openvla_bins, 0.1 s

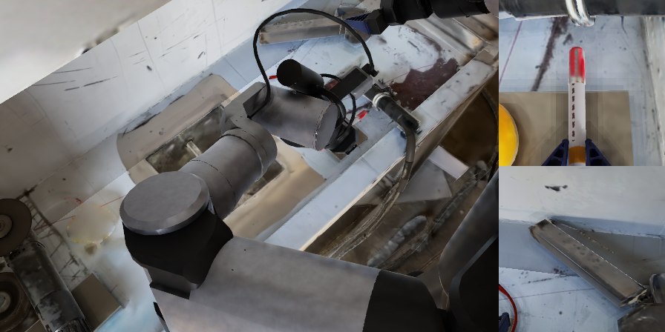R 212 -301 793, -61 -20 76, 65 -69 33, 103. L 179 -71 830, 49 -3 87, 64 69 -34, 13. Camera 756, 0 -44 -90

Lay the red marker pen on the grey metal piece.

128 128 128 128 128 128 255 128 128 127 128 128 128 14
